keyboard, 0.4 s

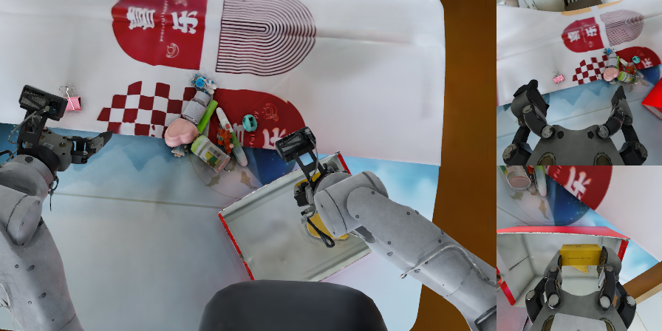R 128 1184 194, -15 95 29, 89 0 46, 67. L -308 1063 289, 25 61 75, 94 2 -33, 121. Camera 1287, 0 98 19, 100 0 0

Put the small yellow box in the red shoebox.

R> f50 s2 x41
